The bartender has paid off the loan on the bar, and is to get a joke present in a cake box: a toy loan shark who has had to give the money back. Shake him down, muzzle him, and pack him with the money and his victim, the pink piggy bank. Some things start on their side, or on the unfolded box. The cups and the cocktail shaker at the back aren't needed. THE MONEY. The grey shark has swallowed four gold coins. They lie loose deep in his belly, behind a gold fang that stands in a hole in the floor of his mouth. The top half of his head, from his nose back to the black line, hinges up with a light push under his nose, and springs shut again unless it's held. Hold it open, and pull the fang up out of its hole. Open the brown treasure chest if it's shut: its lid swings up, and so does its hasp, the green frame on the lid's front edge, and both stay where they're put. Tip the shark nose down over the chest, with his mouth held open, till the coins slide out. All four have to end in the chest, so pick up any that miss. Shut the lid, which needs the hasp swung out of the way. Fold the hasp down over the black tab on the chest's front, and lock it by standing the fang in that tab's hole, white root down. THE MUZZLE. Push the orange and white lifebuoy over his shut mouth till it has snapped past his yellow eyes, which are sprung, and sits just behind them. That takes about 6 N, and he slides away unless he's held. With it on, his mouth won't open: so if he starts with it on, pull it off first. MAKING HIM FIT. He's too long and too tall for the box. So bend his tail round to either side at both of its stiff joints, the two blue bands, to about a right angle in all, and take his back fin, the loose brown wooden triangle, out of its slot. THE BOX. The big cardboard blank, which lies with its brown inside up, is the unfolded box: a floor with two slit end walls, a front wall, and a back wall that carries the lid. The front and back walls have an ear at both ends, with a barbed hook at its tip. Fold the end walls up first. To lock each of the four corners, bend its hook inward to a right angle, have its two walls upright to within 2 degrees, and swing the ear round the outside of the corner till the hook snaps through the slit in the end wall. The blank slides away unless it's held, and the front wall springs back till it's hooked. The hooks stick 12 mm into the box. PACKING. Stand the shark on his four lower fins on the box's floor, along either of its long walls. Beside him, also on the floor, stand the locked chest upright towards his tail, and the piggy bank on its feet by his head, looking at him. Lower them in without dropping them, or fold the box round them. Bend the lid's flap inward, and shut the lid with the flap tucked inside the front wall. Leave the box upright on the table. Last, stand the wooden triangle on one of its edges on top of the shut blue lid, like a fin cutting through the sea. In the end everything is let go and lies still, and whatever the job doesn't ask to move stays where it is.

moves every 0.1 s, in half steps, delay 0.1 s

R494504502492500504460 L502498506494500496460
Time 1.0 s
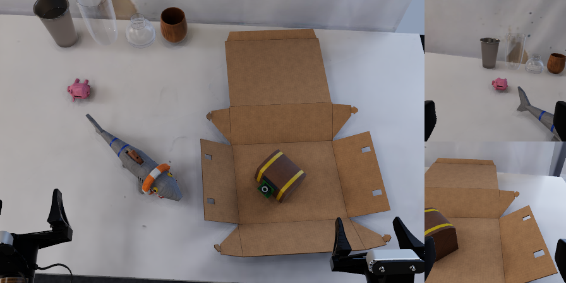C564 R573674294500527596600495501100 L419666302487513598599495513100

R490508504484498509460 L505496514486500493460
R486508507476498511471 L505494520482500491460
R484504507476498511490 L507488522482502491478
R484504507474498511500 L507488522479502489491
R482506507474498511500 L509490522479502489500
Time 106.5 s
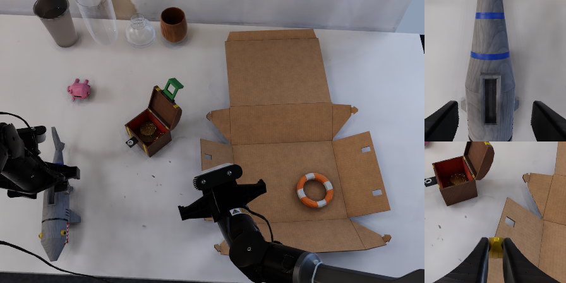C564 R500681318473558576594500534011 L418694314503600499599498511052

L558480547516526497488
L564480555520528495500
L558484551518526495500
L562486551518528495500
L566486555518530495500
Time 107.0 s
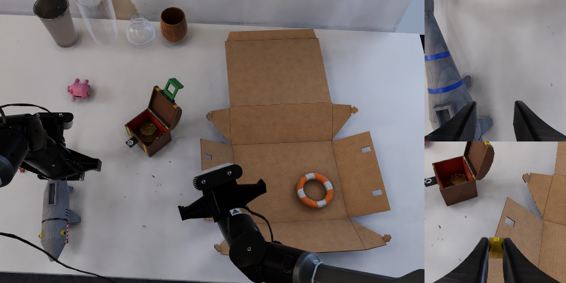C564 R500681318473558576594500534011 L430691322506600508600495493031

L560486549516526495500
L562484553518528495500
L568484555518530495500
L562484549518526495500
L562484551518526495500
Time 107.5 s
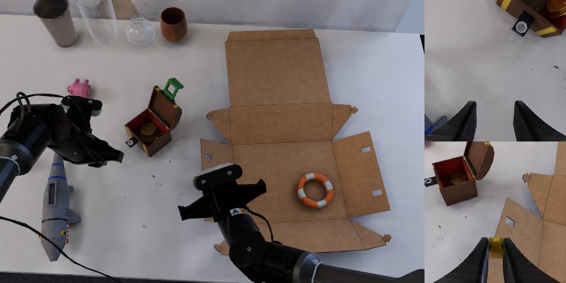C564 R500681318473558576594500534011 L442690332511598516596494473031

L562484549518526497500
L560484547518526497500
L544486534514518497500
L535488530512514497500
L533488529512514499500
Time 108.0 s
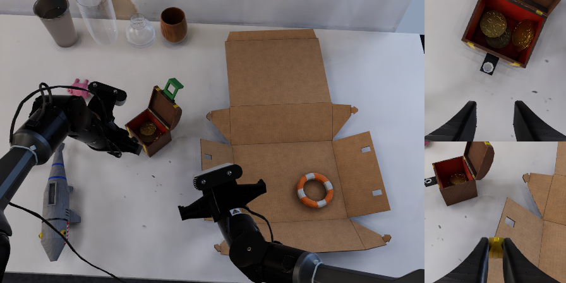C564 R500681318473558576594500534011 L452688339516596523591495459031

L533488529512514499500
L531488525510512500500
L527490523510510500500
L525490521508508498500
L523490519508508500500
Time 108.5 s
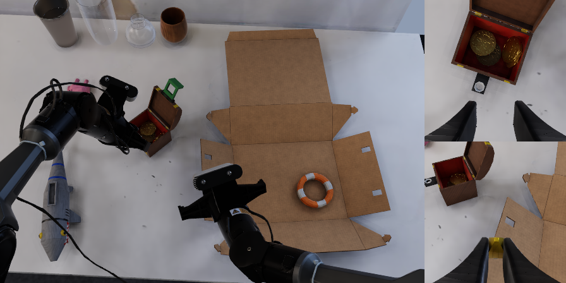C564 R500681318473558576594500534011 L457687343518595527587497452031

L523490519508508500500
L523490519508508500500
L517492515508506500500
L511492514506504500500
L508494510
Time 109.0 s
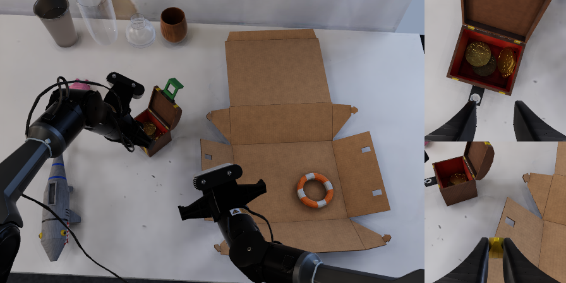C564 R500681318473558576594500534011 L459687345519594529586498449031

L508494508
L508494508
L506494508
L506494508
L506494508
L506494508
L506494508
L506494510
L506494508
L504496506
L502498504
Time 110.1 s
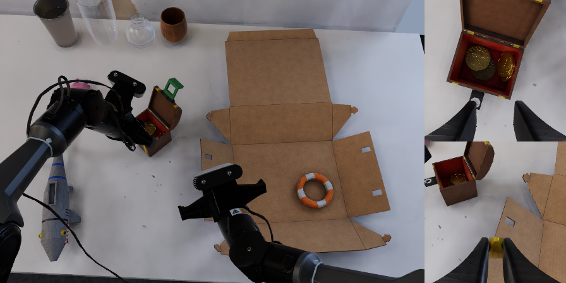C564 R500681318473558576594500534011 L460686345519594530586499448031

L502498502
L502498502
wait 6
L525496519506502504475
L550494536510502508475
L556494542512500509489
L558494545512498509500
